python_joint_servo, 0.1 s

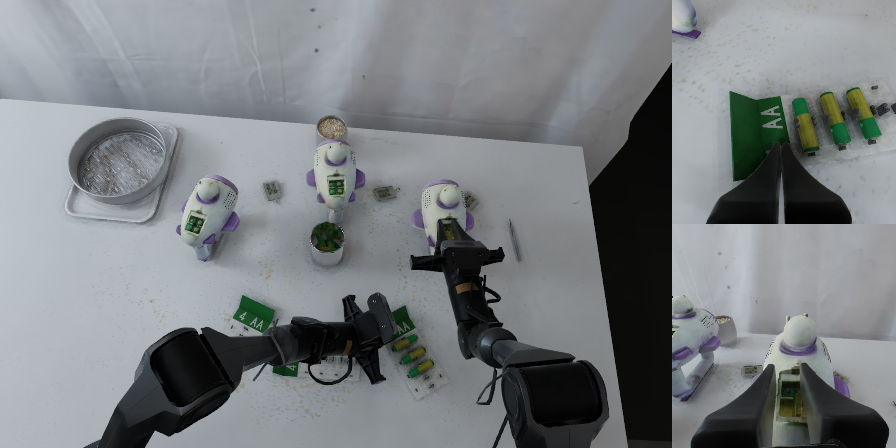R joints 12 113 -41 0 -55 1, 473 -204 147, 97 19 -17, 19 -98 0, 23. L joints -52 122 -65 56 -15 -43, 294 -112 13, 28 -64 -72, -92 -40 0, 0. Camera 14 -20 1003, 46 2 -89, 9 -100 2
right.servo_j([0.216, 1.971, -0.715, -0.007, -0.968, 0.025])
right.gripper.move(0.023)
left.servo_j([-0.912, 2.138, -1.132, 0.978, -0.253, -0.751])
left.gripper.move(0.000)

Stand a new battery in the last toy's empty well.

right.servo_j([0.216, 1.961, -0.710, -0.007, -0.967, 0.029])
right.gripper.move(0.028)
left.servo_j([-0.917, 2.143, -1.143, 1.072, -0.226, -0.841])
